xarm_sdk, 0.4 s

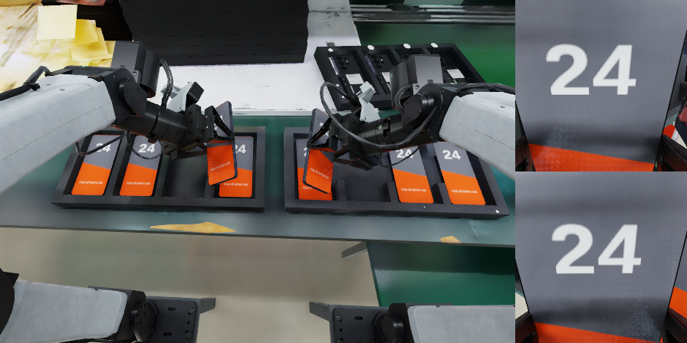R 327 -117 117, 20 62 -76, -1 -77 -63, 78. L 330 112 127, 19 -62 -76, 1 -77 63, 78. Camera 59 8 561, 43 3 -90, 4 -100 -1
right.set_servo_cartesian([327.0, -116.8, 117.3, -140.3, -8.3, -7.8])
right.set_gripper_position(678)
left.set_servo_cartesian([330.4, 112.2, 127.2, 140.2, -8.1, 7.7])
left.set_gripper_position(679)

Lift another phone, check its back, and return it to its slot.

right.set_servo_cartesian([332.8, -174.5, 106.1, -161.5, -9.5, -3.1])
right.set_gripper_position(586)
left.set_servo_cartesian([329.8, 157.6, 108.6, 161.0, -8.0, 4.5])
left.set_gripper_position(590)
